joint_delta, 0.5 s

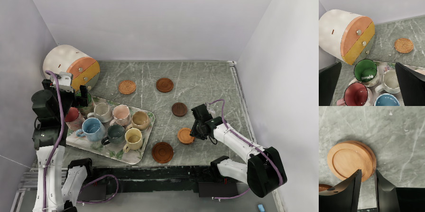R joints 25 65 34 -37 11 44, 196 -221 50, 40 -2 -91, -34 -93 -13, 21. L joints 8 41 53 -21 11 12, 283 320 332, 99 -5 -15, -8 -98 -16, 92. Camera -177 5 958, 51 -4 -86, -2 -100 4

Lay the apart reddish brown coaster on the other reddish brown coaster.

R702429551376589712499
